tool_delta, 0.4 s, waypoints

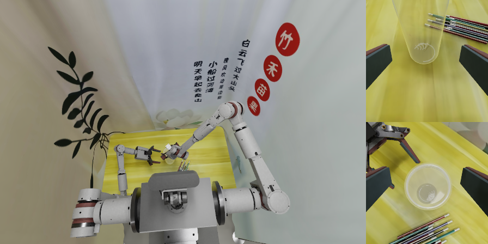R -128 1144 461, -40 81 42, 72 -1 70, 78. L -186 1256 450, 80 60 3, 3 1 -100, 78. Camera 1352, -1 86 51, 100 1 0

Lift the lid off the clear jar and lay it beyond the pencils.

R487502519500500500500 L510494555505524496500
